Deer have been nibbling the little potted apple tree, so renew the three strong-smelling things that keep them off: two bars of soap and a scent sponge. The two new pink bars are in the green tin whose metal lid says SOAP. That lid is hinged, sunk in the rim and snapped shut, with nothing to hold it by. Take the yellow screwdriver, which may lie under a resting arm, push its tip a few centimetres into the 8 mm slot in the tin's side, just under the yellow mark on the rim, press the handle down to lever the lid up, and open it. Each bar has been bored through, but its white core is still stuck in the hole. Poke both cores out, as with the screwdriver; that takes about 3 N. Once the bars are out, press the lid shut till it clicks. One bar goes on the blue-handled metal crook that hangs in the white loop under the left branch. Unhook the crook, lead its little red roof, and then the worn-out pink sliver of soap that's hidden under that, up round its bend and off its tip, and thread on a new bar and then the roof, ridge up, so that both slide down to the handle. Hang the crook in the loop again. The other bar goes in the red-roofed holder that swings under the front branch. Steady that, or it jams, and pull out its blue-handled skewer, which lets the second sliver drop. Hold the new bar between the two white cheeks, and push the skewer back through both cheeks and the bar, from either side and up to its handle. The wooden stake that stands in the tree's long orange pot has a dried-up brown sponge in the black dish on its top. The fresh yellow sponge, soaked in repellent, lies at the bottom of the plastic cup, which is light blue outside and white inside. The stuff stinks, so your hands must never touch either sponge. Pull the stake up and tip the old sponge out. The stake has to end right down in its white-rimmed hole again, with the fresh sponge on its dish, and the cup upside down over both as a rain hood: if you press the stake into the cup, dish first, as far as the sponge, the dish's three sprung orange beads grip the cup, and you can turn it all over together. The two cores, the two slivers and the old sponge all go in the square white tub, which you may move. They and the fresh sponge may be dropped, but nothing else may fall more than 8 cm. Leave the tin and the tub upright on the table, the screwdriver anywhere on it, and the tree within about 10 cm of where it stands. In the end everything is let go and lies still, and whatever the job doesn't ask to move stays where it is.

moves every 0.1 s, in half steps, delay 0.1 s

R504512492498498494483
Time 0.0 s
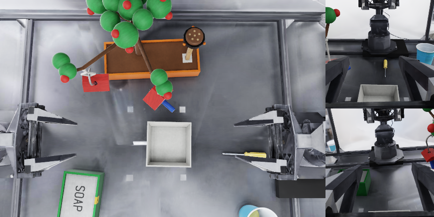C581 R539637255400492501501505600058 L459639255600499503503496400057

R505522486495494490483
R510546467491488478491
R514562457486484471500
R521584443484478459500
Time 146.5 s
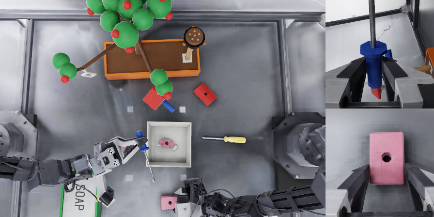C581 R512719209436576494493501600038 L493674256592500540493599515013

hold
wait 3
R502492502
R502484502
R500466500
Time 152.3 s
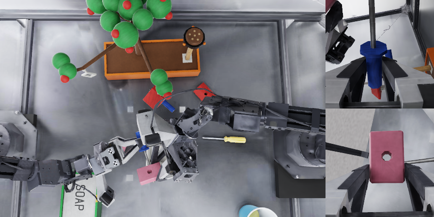C581 R498665236451562438474557578038 L493674256592500540493599515013

R507510490
R507510490
R507510490
R507510490
R505506490
R506504492
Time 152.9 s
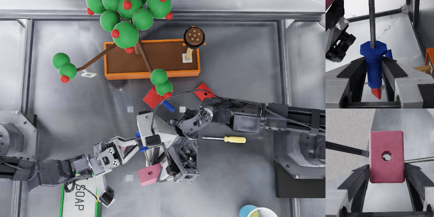C581 R498666235452562438473557578038 L493674256592500540493599515013

R502502498
hold
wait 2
R504506494
R505512490500498500490
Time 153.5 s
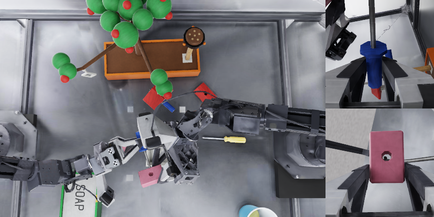C581 R499667234452562438473557577038 L493674256592500540493599515013

R505514486
R503514488
R503512490
R503512490
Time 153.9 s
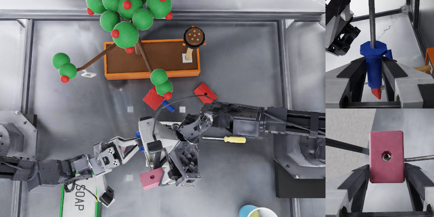C581 R499669232453562437472557577038 L493674256592500540493599515013

R504512492
R503514490
R502510494
R500506496
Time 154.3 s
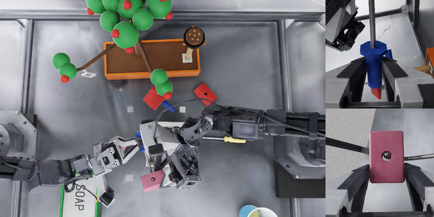C581 R500670231453562437472557577038 L493674256592500540493599515013

hold
hold
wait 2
R500500500500500500520
R502500500500500500520
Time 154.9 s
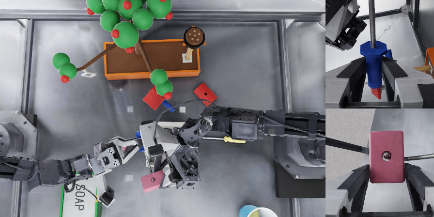C581 R500671231453562437473557577038 L493674256592500540493599515013

R502500500500500500514
hold
hold
hold
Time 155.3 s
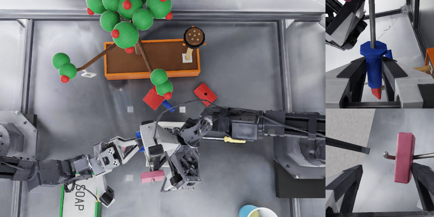C581 R500671231453562437473557577057 L493674256592500540493599515013

hold
R504492506
R507488512
R515474523
R522462537
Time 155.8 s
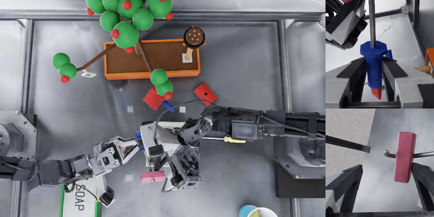C581 R501671231454562437472558577057 L493674256592500540493599515013

R535470558500518504500
R546484574498532506500
R552510581501548510500 L502508500484500493490
R554530579503558512500 L504518498469500488490
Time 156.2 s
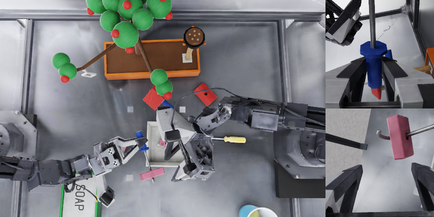C581 R508668239446561442479557579057 L493674256592501540494599513013

R554544577508562510500 L506526494461500486490
R556552579512562507500 L506526492461502486490
R558556583516562505500 L505526488461502486490
R562560587518562501500 L505526484461502486490
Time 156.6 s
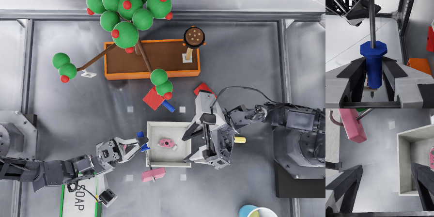C581 R517676251426559468505552585057 L494678256591502540503599489013

R567564589522560495500 L505526480459502486490
R570566587525558489500 L505524480459502488490
R570568583527552481500 L505522480459500488490
R564564575527548481500 L507522478459500488490
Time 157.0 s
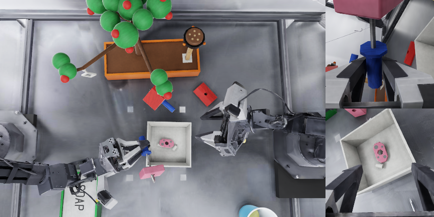C581 R529686267423563504537540584057 L495682253592504539512592464013

R547544552519532481500 L505514484476500491490
R549546550519530473500 L505514482476500491490
R557556559516538467500 L505516480467500490490
R561568565520542461500 L503512482476502493490
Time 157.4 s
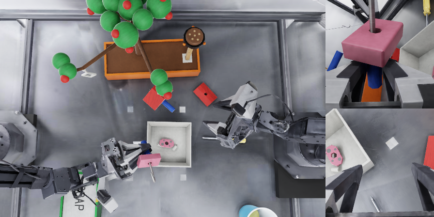C581 R536693276431568526554524580057 L496685251592505539517584449013

R559572561522538459500 L501506488492502496490
R536564540515524473500 L498496506514500505490
R511552521507510488500 L495488516531500510490
R498540508 L493480520541500512490
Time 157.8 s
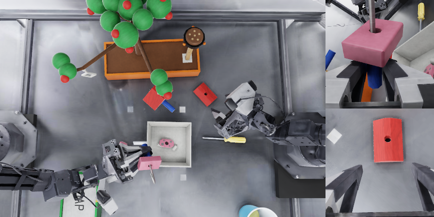C581 R546705286456576548575503566057 L496686249592506538518582445013

R498530506 L489474529543500512490
R500520504 L487474529543498514490
R504512504 L487472527543498514490
R506508504 L489472523543500514490
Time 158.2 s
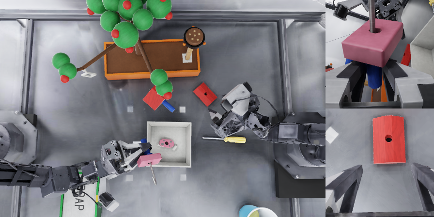C581 R545709287456576548575501566057 L496683252592503539510594469013

R506508504 L489472521541500514490
R506508504 L489472519537498512490
R506508504 L489476515533498510490
R506508504 L491482510524500509490
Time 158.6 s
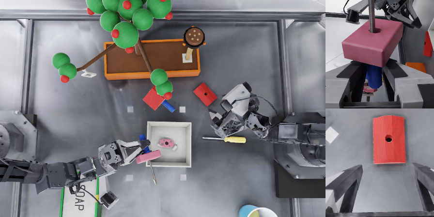C581 R545709287456576548575501566057 L495678254592501539502600493013

R506508504 L491488510518500507490
R504506504 L493492510510500503490
R504504504 L492496508
R502502504 L492498506
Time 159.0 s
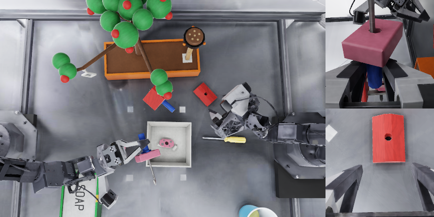C581 R545709287457576548574500567057 L495677255592500539498600502013

R504502504 L492496508
R502502504 L494498506
R504502504 L494498506
R504502504 L494498506
L492498506
R502500504 L494498506
L494498506
L492498506
L494498506
L494498506
R489514515 L494498506
R479526523 L492498506
R473528525 L494498506
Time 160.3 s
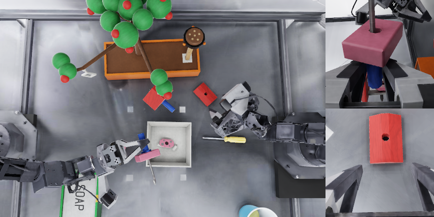C581 R546712288458577548575500566057 L495677255592500539498600503013

R475516517 L494500506
R479514513 L496498506
R479514511 L496498504
R481514511 L496498504
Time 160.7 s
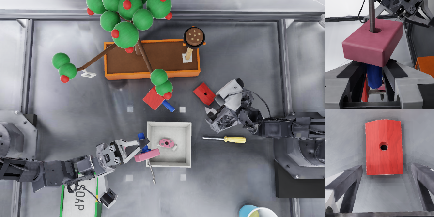C581 R543716291458577548575499566057 L494677255592500539498600503013

R483512511 L496498504
R482508509 L496498504
R484508509 L496498504
R484508509 L496500504
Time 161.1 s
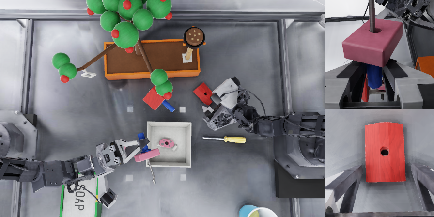C581 R542719293458577548575499566057 L494676255592500539498600503013

R488510507 L496500504
R494510504
R498508500
R500508500
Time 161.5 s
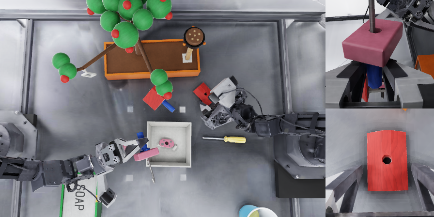C581 R540719294457575549575499567057 L494676256592501540498600503013

R500508500
R500506500
R502506500
R502508498
R502508498
R502508498
R502508498
R502508498
R502508498
R502508498
R502508498496500498474
R502508498496500498474
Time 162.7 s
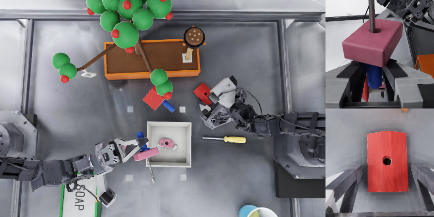C581 R539719294456575549574499567052 L494676256592501539498600504013

R500508496496500498484
R502504496496500498486
R502504496496500498486
R502504496496502500486
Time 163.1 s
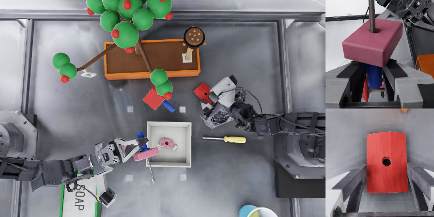C581 R539719294457576549574499567046 L494676256592500539498600504013

R502504496
R502504496
R502504496
R502504496
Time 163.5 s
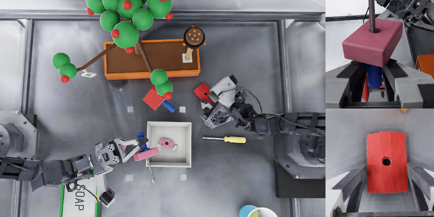C581 R539719294457576549575500567046 L494676256592500539498600504013

R502504496
R502504496
R502504496
R502504496
R502504496
R502504496
R502504496
R502504496
R502504496
R502480496500500498490
R502456496
R496434492496500504490
R487418489493500510490
R472408465483490527490
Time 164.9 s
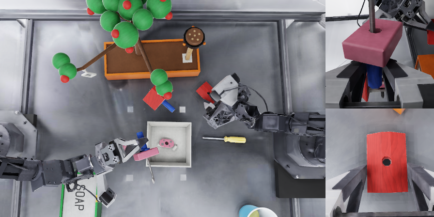C581 R541712294458577548573498568046 L494676256592500539498600504013

R459400446474482543490
R453396432468474548490
R456400426468466546490
R457410434474470541490
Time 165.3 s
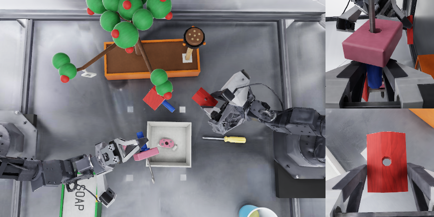C581 R535696284437571531562523575046 L494676256592500539498600504013

R469434449481476527490
R484460469488484509490
R478444455489474511490
R463412440489460519490
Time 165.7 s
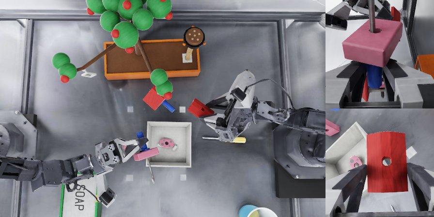C581 R531687276424564515550542576046 L494676256592500539498600503013

R454392424483452523490
R452386422481450521490
R452384422481448517490
R450386422483444511490
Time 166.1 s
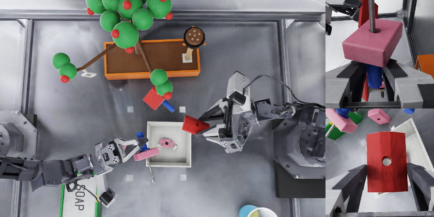C581 R525674264418557488525553581046 L494676256592501539498600503013

R450392422484442505490
R432416427488442497490
R418438430488440491490
R399474437489444485490
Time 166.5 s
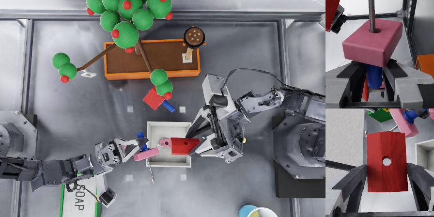C581 R515657251429553453495562578046 L494676256592501539498600503013

R389500444491448484490
R417520446495464490490
R451528444496476496490
R476520453498486500490
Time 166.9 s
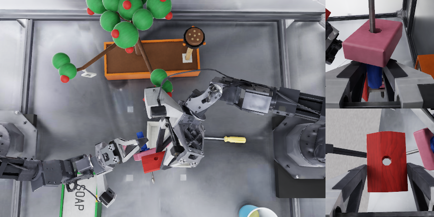C581 R500660243450557435482567572046 L494676256592501539498600503013

R482504461498490504490
R485488475498494506490
R489482483498496508490
R491478486498498508490
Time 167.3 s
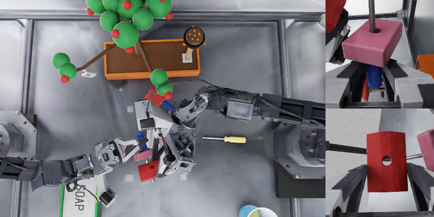C581 R498665238454558432481568571046 L494676256592501539498600503013

R493476488498498508490
R495478488498496506490
R495478486498496506490
R495476488498496508490
R493478488498498508490
R493476488498498506490
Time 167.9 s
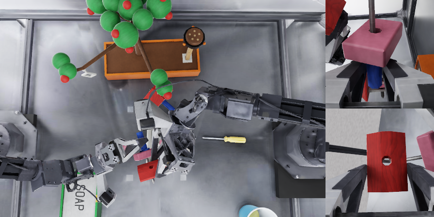C581 R498665238454558433481568571046 L494676256592501539498600503013

R495478488498496506490
R495476488498496506490
R495476488498498506490
R495476488498498506490
R495476488498496506490
R495478480500496508490
R493476474501496510490
R492478468501494510490
R494476470500494508490
R499482474498496506490
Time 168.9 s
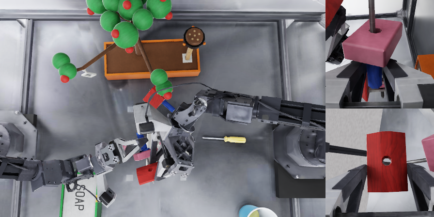C581 R497665236454558433480567571046 L494676256592501539498600503013

R501486478498496506490
R503492480498498506490
R503490482498496506490
R501484484498496506490
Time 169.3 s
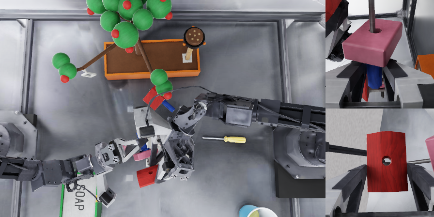C581 R497667235454558433479567572046 L494676256592501539498600503013

R499480484498496506490
R499480486498498506490
R499480484498496506490
R499480484498496506490
R499480484498496506490
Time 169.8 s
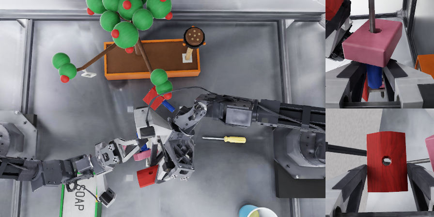C581 R497667235454558433479567572046 L494676256592501539498600503013

R499480484498496506490
R501478484498496506490
R499480484498496506490
R499480484498496506490
R499480486498496506490
R499480484498496506490
R499480484498496506490
R501474480496496506490
R499472480494496506490
R499472480494496506490
R499474482496496506490
R499476482496496506490
R499476484496496506490
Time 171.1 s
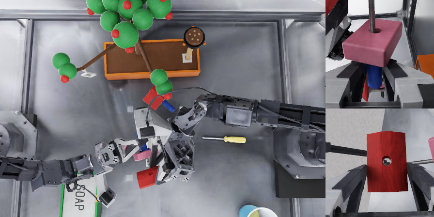C581 R497666234454557432479568571046 L494676256592501539498600503013

R499478484498496508490
R499478484498496506490
R501478484498496506490
R501478486498496506490
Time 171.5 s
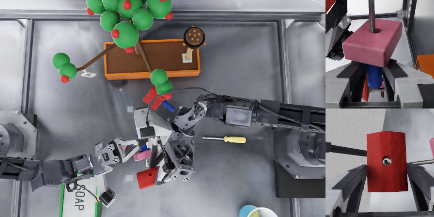C581 R497666234454556432479568570046 L494676256592501539498600503013

R501478484498496506490
R501478484498496506490
R501478484498496506490
R499478486498496506490
R499478486498496506490
R499480488498498506490
R499480490498498506490
R499480490498498506490
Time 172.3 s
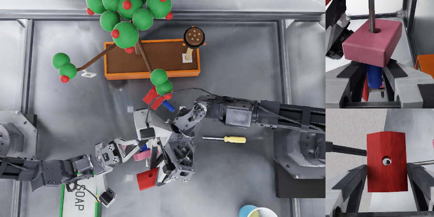C581 R497666233454556431478568570046 L494676256592501539498600503013

R501482490498496506490
R501482490
R502482492
R500484492
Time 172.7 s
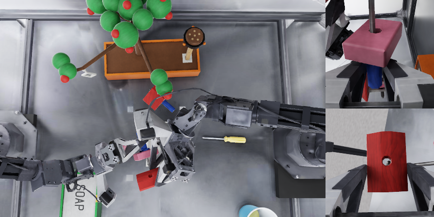C581 R497666233454556431478568570046 L494676256592501539498600503013

R500484492
R500484492
R500484492
R500484492
R500484494
R500486494
R500488496
